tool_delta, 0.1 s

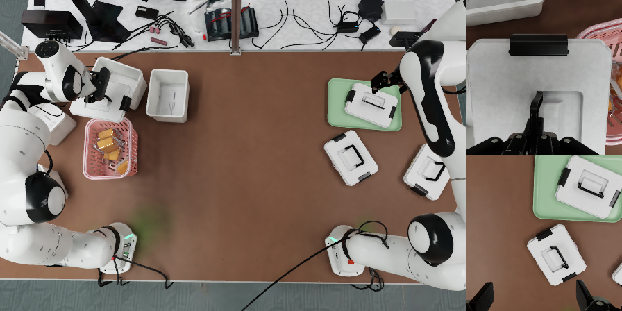R 517 825 381, 1 100 -7, 100 -1 -1, 89. L -566 1062 472, -2 100 0, -19 0 -98, 8. Camera 1302, 0 98 19, 100 0 0

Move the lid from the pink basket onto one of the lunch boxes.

L482444505501502508492
